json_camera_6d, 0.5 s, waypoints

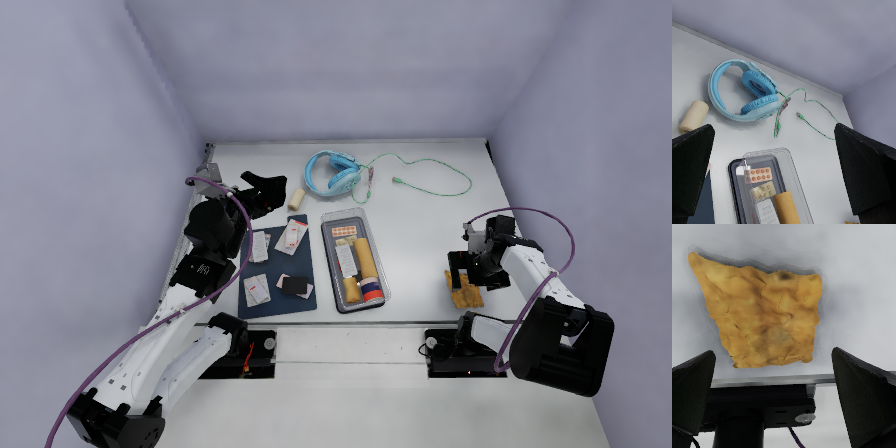R 390 180 827, 3 38 92, 100 -3 -2, 96. L -163 -92 665, 17 -85 51, 77 -21 -60, 96. Camera 846, 0 -51 -86
{"right": {"position": [0.390, 0.180, 0.827], "rotation": [-0.023, -0.925, 0.380, 0.999, -0.031, -0.017], "gripper": 0.096}, "left": {"position": [-0.163, -0.092, 0.665], "rotation": [-0.615, -0.492, -0.617, 0.771, -0.208, -0.602], "gripper": 0.096}}

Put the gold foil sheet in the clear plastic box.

{"right": {"position": [0.385, 0.179, 0.830], "rotation": [-0.049, -0.930, 0.365, 0.999, -0.043, 0.025], "gripper": 0.096}, "left": {"position": [-0.163, -0.092, 0.664], "rotation": [-0.615, -0.492, -0.617, 0.771, -0.207, -0.603], "gripper": 0.096}}
